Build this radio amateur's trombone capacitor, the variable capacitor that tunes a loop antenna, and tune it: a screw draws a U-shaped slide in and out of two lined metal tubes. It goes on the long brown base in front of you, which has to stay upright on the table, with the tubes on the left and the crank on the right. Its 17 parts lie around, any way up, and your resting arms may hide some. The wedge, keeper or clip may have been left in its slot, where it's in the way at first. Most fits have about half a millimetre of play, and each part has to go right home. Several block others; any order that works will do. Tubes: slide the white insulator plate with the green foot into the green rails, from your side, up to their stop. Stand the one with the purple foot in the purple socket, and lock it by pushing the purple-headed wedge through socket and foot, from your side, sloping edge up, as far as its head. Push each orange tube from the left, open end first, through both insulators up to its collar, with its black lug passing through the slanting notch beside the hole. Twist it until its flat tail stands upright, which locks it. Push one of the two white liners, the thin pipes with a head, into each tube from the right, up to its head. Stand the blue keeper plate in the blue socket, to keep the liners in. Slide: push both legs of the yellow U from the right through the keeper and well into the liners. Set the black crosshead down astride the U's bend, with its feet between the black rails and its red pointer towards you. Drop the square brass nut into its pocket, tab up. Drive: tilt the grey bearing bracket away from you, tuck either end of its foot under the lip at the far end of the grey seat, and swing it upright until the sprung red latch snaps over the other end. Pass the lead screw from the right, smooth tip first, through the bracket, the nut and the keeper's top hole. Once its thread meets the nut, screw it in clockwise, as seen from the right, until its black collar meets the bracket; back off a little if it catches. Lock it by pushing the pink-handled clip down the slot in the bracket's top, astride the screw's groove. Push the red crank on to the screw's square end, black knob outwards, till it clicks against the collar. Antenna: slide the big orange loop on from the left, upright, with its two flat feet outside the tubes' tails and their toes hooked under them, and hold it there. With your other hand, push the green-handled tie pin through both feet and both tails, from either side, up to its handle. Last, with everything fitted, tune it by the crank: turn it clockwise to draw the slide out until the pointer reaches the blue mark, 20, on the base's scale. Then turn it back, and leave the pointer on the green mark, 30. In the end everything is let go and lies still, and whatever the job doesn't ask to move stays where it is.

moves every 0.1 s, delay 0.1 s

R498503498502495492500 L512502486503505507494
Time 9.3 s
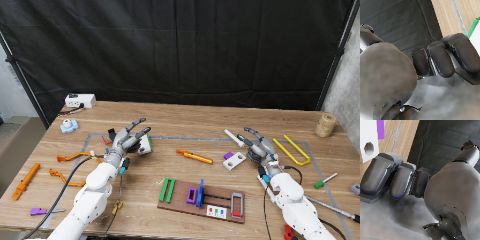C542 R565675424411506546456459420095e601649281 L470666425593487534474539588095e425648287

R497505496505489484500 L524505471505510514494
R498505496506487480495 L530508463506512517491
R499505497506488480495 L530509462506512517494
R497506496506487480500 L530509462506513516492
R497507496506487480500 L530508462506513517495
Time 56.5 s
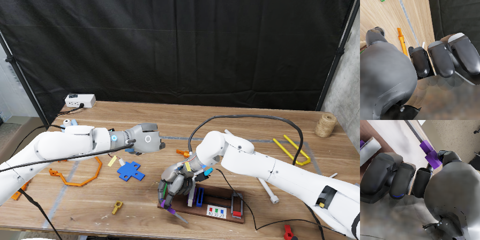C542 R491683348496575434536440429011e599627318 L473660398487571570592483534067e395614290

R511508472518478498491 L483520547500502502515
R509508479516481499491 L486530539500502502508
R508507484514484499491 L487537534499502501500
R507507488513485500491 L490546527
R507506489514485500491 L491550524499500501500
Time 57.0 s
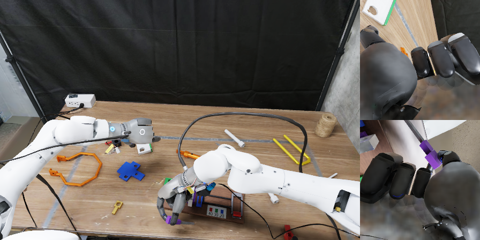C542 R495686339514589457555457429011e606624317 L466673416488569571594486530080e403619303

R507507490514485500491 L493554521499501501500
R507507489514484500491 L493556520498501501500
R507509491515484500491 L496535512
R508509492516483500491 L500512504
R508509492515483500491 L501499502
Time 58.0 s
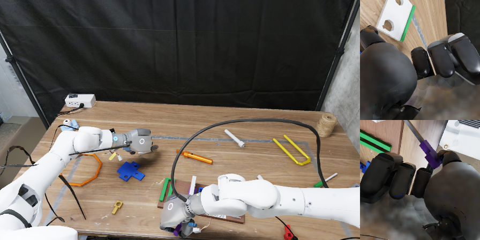C542 R501693334520595523589491456011e616619311 L463694425487570570595488529080e412624311

R506507496510489500491 L500502499
R505507496509490500491 L500502499
R507517502512487501491 L500502499
R510527506516484501491
R511523503509490499491
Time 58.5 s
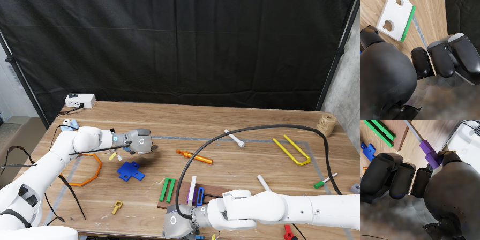C542 R503699336511587549597501477011e619618308 L463694425487570570595488530080e412624311

R507512496501497498491
hold
hold
hold
R502501502496499500491
R504501503493498499491
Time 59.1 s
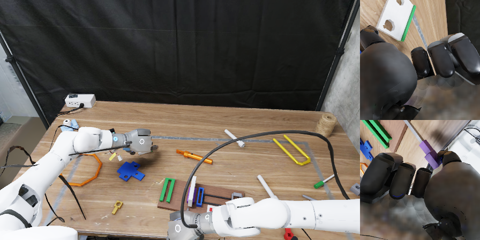C542 R505702333510588547598499480011e620618307 L463694425487570570595488530080e412624311

R504500509495498499491
R502500510497498500491
R502502508
R502502508
R501503506
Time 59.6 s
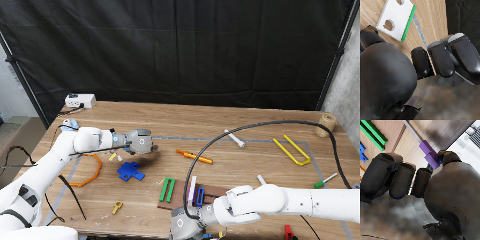C542 R507703336510590542598497483011e620616309 L463694425487570570595488530080e412624311

R501503506
R500502504
R501501503
hold
hold
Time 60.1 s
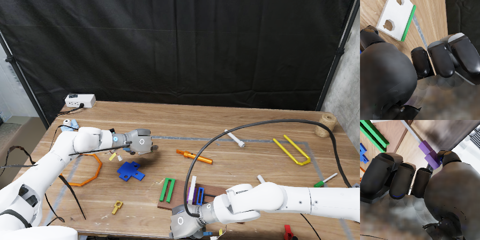C542 R507703338510590542598498483011e620616310 L463694425487570570595488530081e412624311

hold
R501500502500501500492
R501500503501502500492
R502500504501503500492
R502500503501503500492
R501500502
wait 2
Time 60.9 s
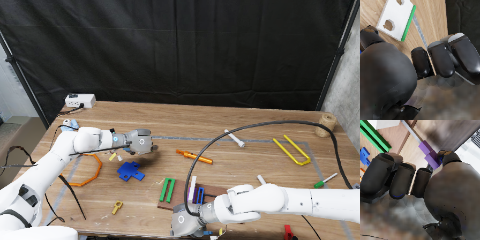C542 R508703339511590543598498480011e620616309 L463694425487570570595488530081e412624311

hold
R501500502
R501500504
R501499505
R501499505
R501499506
R501499506
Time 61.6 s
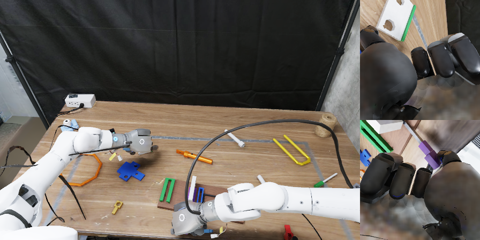C542 R508704340511590543598498479011e620616309 L463694425487570570595488530081e412624311

R501499505
R500499504
R500500503
R501500503
R501500502
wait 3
R500500504
R500500507
R500500507
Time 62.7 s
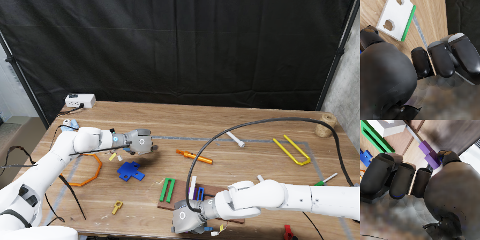C542 R509703343511590543598498479011e620615310 L463694425487570570595488530081e412624311

R500500507
R501500507
R501499508
R501499508
R500500506
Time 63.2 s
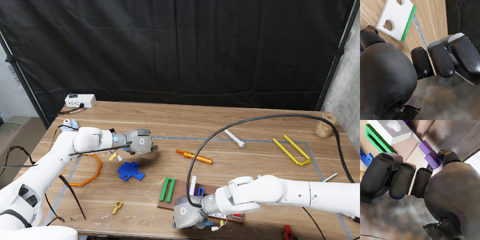C542 R509703346511590543598498479011e619615311 L463694425487570570595488530081e412624311

R500500506
R501500506
R501500508
R501500508
R500500506
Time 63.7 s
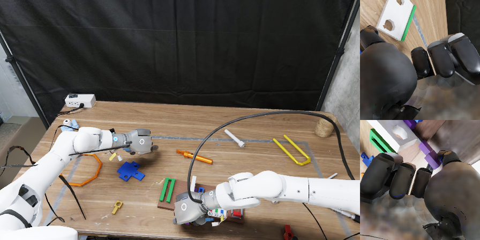C542 R510703350511590543598498479011e619614312 L463694425487570570595488530081e412624311

R500500506
R501500506
R501499508
R501499508
R501500507
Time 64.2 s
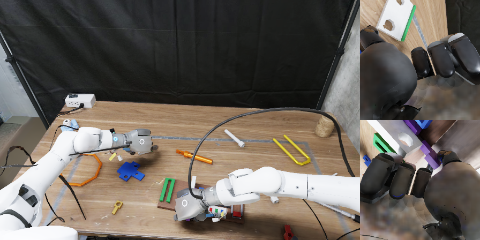C542 R510703352511590543598498479011e618613313 L463694425487570570595488530081e412624311

R501500507
R501499508
R501499508
R500500500
R500500500500500500492
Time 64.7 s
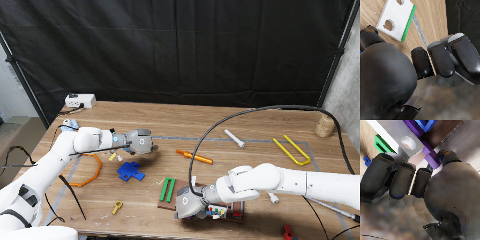C542 R511703354511590542598498480011e618613314 L463694425487570570595488530081e412624311

hold
hold
hold
hold
R500500502
R500500505
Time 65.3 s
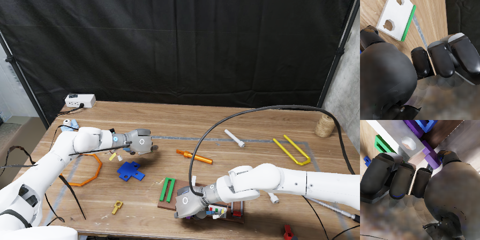C542 R511703354511590542598498480011e618613314 L463694425487570570595488530081e412624311

R500500507
R500500500
R500500500500500500492
hold
hold
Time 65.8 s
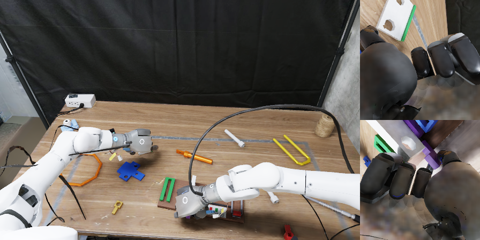C542 R511704354510590542598498481011e617613314 L463694425487570570595488530081e412624311

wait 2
R501500501
R502499501
R501500501
R501501502
R500501502
R500501502
R500500502
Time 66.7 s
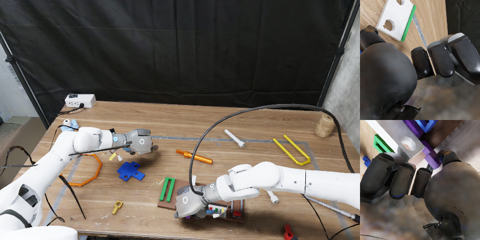C542 R511704354510591541598498481011e617613315 L463694425487570570595488530081e412624311

R499499501
R500498501
R500498501
R501498501
R502498503
R502499504
R503500506
R502500505
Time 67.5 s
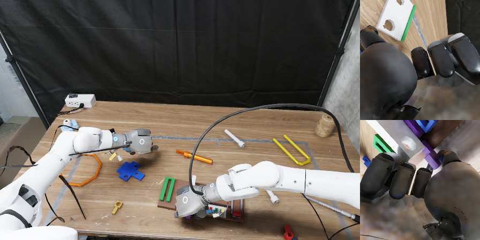C542 R511704354510591541598498481011e617613315 L463694425487570570595488530081e412624311

R501500505
R501500504
R501500504
R501500503
R501500503
R501500503
R501500502
R500500500500500500492
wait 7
R501500502
R501500503501501500492
R501499505502502500492
R501499506502502500492
R501499504
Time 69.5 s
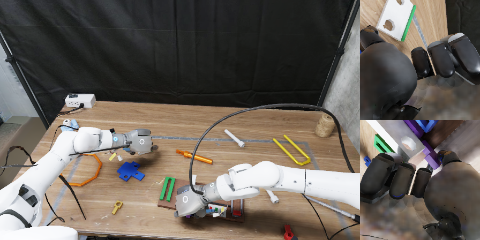C542 R511704355510590542598498481011e617613315 L463694425487570570595488530081e412624311

R501499504
R501499504
R502499504
R502499504
R501499503
R501499503
R501499503
R501499503
R501499503
R501499503
R501499503
R501500502
R500500500
hold
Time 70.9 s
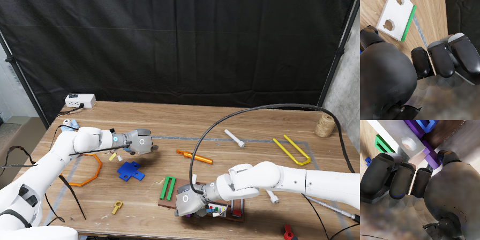C542 R511704356510590542598498480011e617613314 L463694425487570570595488530081e412624311

hold
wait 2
L499509509500501500500
L497519518500502500500
R500500500500500500514 L497520521
L497515521
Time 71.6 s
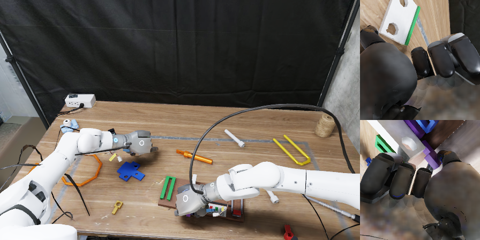C542 R511703356510590543598498480011e617613314 L462701429489571570595488528081e417625316

R500500499500500500513 L498508516
R501501499 L498505512
R501500499499500500509 L499502507501500500481
R500500499499500500508 L499502503500500500481
R500496497 L500502500500500501492
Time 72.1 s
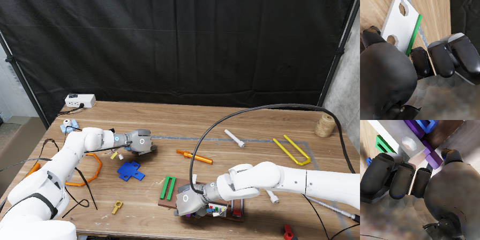C542 R511703356511590542598498479028e618613314 L462704434489570570595487528063e424624322

R499492495 L500501501
R498489494 L500501500500500500479
R497490491 L499501500500500500479
R498491491 L499500500500500500484
R498493492 L500500500500500500485
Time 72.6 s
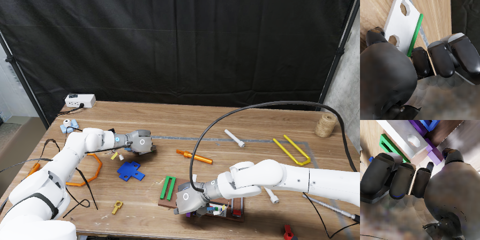C542 R511699355511590543598498479028e619611314 L462704434489570570595487528061e424624322

R497493492 L499500500500500500485
R497494492
R497493492
R498495493
R498498495 Le498495502
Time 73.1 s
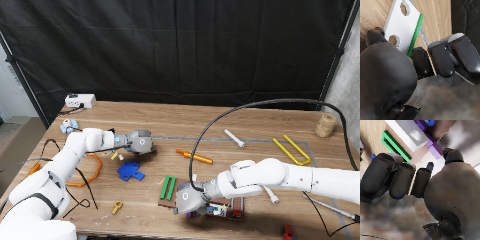C542 R510696353511590543598498479028e620610313 L462704434489570570595487528061e424624322

R499500495 Le498495502
R499501495 L497501500
R499501496 L497500501
R499501496 L497501500
R499501495 L498500500
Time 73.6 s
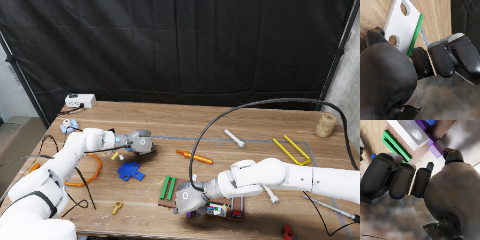C542 R511695353511590543598498479028e620610313 L462704434489570570595487528061e424623323

R498501495
R498501495 L498501500
R498501495
R498501495
R498501495
R499501496
R499501497
R499501497
R499501497
R499501497
R499501497
R499500498
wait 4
R496480498503499500500 L500485500
R493459498505498500500 L500471499
